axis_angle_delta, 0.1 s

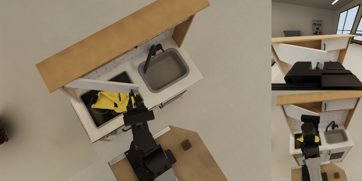R 290 -45 349, 95 -29 -6, -30 -96 -1, 6. Camera 131 33 1182, 20 -12 -97, -51 -86 0

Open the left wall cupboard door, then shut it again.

position: 1.0 -0.7 -0.1; rotation: -0.30 0.18 0.94 1.5; gripper: 0.0
